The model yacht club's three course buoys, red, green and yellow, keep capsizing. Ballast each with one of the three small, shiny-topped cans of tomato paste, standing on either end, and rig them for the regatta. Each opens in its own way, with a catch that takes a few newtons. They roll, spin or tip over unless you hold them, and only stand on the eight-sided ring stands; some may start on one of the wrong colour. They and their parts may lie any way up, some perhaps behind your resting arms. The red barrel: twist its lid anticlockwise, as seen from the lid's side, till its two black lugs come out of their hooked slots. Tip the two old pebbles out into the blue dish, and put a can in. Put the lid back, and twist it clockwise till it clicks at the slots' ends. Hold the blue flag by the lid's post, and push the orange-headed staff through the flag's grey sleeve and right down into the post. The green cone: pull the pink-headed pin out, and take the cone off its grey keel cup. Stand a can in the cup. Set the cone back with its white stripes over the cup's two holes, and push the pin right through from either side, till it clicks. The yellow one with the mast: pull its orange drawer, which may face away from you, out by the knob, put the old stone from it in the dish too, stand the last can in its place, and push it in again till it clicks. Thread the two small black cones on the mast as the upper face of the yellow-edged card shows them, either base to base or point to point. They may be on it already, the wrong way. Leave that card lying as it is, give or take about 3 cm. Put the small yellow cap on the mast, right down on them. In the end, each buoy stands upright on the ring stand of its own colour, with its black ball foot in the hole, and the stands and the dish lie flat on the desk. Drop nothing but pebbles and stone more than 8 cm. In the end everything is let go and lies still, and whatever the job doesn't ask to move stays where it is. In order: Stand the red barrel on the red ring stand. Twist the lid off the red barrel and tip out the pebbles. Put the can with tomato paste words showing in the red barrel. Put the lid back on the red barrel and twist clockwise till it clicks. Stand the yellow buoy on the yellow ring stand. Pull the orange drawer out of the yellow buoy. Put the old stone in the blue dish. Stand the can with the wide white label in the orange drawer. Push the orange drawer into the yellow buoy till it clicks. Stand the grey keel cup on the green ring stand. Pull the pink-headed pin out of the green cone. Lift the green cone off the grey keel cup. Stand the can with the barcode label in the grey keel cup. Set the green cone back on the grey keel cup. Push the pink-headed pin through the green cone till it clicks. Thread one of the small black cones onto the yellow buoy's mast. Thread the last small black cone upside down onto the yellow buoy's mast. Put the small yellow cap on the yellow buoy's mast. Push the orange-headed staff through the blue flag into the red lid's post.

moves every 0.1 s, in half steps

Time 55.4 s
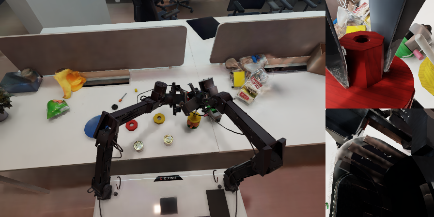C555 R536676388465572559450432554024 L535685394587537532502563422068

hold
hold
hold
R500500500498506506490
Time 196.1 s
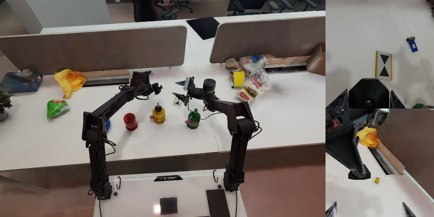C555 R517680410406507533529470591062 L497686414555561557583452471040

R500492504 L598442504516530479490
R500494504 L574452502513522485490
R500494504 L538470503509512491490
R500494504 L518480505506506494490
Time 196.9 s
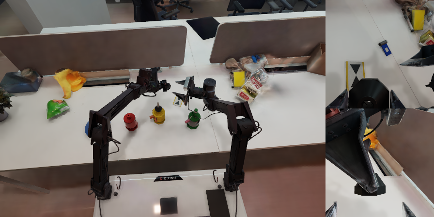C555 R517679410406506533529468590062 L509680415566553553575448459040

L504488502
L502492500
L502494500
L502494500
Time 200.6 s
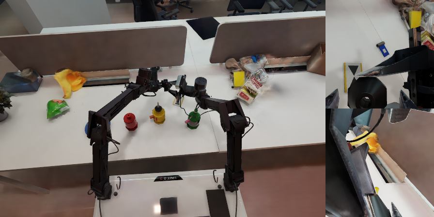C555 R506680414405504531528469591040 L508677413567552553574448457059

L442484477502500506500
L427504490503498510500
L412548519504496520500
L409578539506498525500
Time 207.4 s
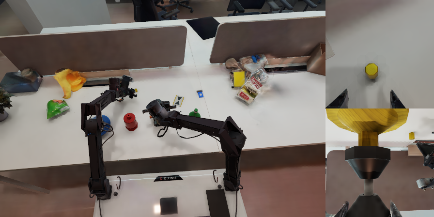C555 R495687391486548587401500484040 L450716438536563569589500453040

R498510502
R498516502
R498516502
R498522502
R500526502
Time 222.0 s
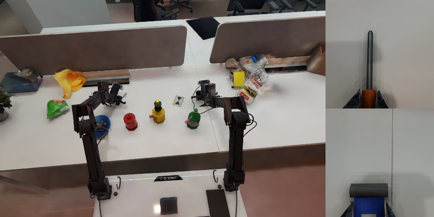C555 R564727440488564576599500516029 L430727426526580554590501455014

hold
R500476500
R500452500
R477432490505488492490
R453422484513478487490
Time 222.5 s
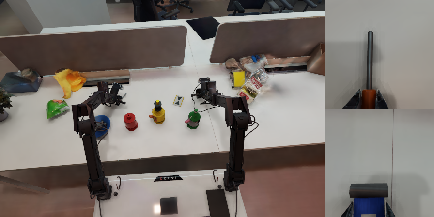C555 R562719439487563577598498519029 L430727426526580554590501455014

R418418467520462479490
R399418454522454472490
R392408445529450468490 L500478498
R392404441533448468490 L500456498
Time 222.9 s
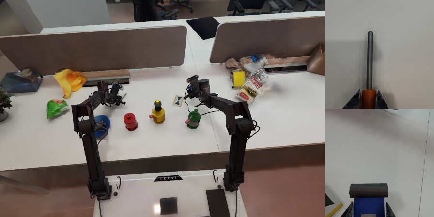C555 R546706432476557579590481540029 L430726425526581553590500455014

R401408434537450469490 L506442494495490488490
R406412426537450469490 L511434493492482477490
R408412419539452469490 L522434482483468463490
R413412413541452469490 L528438470476460454490
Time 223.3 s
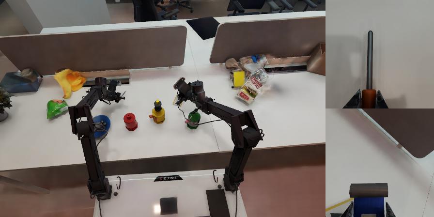C555 R525688417459544580564452560029 L432716422531582548594483469014

R419416405544452471490 L529436466470452449490
R424418400546454472490 L531432464468450447490
R430420392548456472490 L529432462466450447490
R435420389552456474490 L529432460464450449490
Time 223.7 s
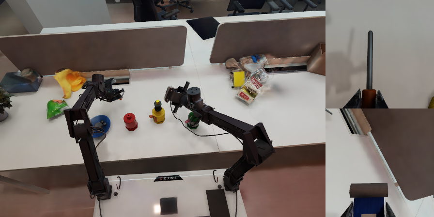C555 R511673397442530575536427557029 L437705414541581542588453506014

R430432392556456474490 L529432458462450451490
R422442398560456475490 L530432454460450453490
R396482442556462478490 L530432454458450453490
R377512484549470484490 L530432452455450454490
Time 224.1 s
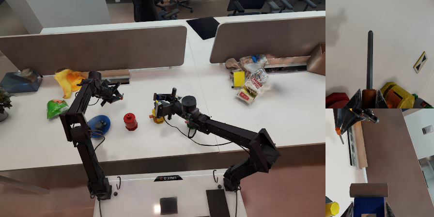C555 R493667382425515565512407536029 L442694406550579535564439546014

R371546506541476487490 L528432450453450456490
R373554504539480491490 L528432448453452456490
R382556495541482495490 L528432448451452458490
R387562485540482497490 L528434448449452458490
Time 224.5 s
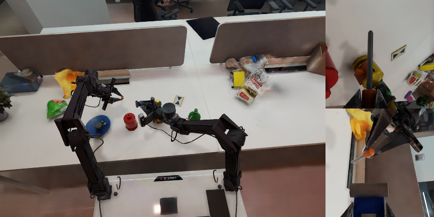C555 R469681382418508556501401516029 L446682396559575528530447579014

R411558479534486499490 L528434446449452460490
R430550476528488500490 L528432444447454462490
R459534485520494504490 L528432444445454464490
R480528494512496503490 L528436444443456463490
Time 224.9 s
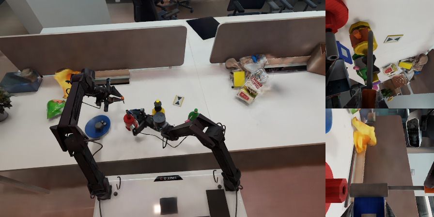C555 R457693379414502551499400502029 L450671386567571522496474596014

R496510500508500503490 L524446450450462468490
L521456458458468473490
R500494500 L514490475473480482490
L509518489485488487490
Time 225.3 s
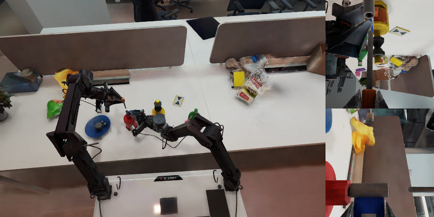C555 R457694379414500551500400500030 L453667378572566519477498597014

L504520500494494494490
L504502506
L504490506
L504492504
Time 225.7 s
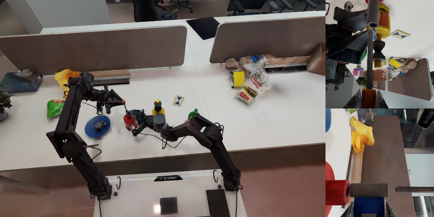C555 R457693379414500551500400499030 L453669378573566519475500597014

L502494504
L502494504
L504494504
L502496502
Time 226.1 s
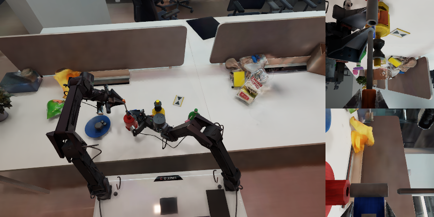C555 R457693379414500551500400499030 L453668378573565519475500597014

hold
hold
hold
R502502500 L500506502
R504502498498498498490 L498510502500504500490
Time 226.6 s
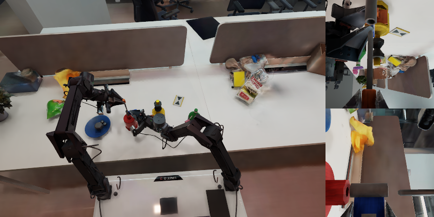C555 R457693379414499551500400499030 L453668379574565520475499597014

R502502498 L498510502
R502504498 L498508500
L498508498
L498514498
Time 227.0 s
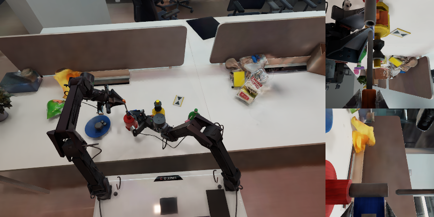C555 R457694379414500551499400500030 L453670379574565518476500597014

L498516500
L500514500
L500516500
L500514500
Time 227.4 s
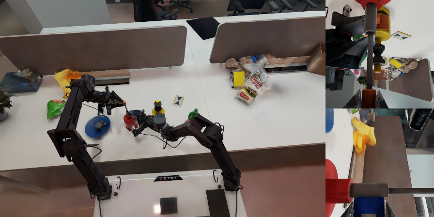C555 R457694379414501551499400500030 L453673379574565518476501597014

L500512500
L500514500
L500514500
L498512500
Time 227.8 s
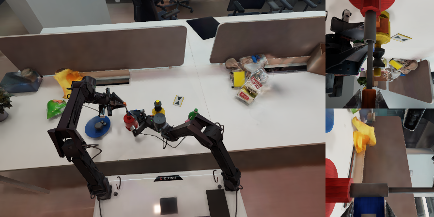C555 R457694379414501551499400500030 L453675379574565518476501597014

L498514500
L500512500
L500512498
L500514500
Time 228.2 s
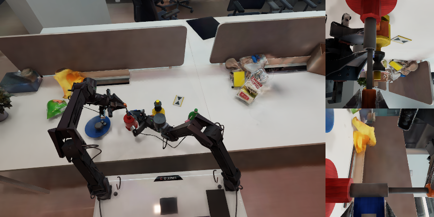C555 R457694379414501551499400500030 L453678379574565518476501597014

L500514500
L500514500
L500514500
L500512500
